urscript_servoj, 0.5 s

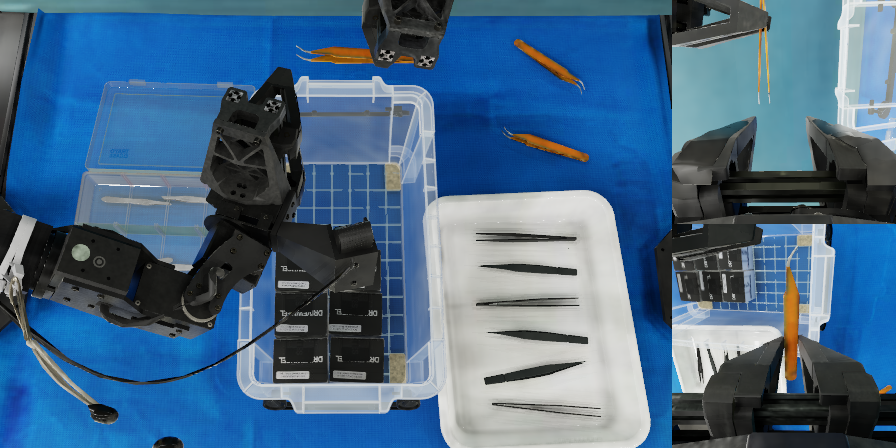R joints -27 18 -26 17 94 -25, 155 -32 266, -20 19 -96, 98 1 -21, 11. L joints -13 8 21 81 79 -31, 111 50 252, 93 -29 -23, -23 3 -97, 41. Camera -163 -2 766, 30 2 -95, 2 -100 -1
servoj([-0.4742, 0.3076, -0.4605, 0.2930, 1.6448, -0.4307]) # right
rq_move(217) # right
servoj([-0.2227, 0.1428, 0.3715, 1.4056, 1.3854, -0.5346]) # left
rq_move(105) # left

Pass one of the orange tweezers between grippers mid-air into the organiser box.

servoj([-0.4490, 0.3625, -0.5462, 0.2869, 1.6606, -0.4007]) # right
rq_move(255) # right
servoj([-0.1934, 0.1705, 0.3148, 1.4295, 1.3781, -0.5227]) # left
rq_move(100) # left
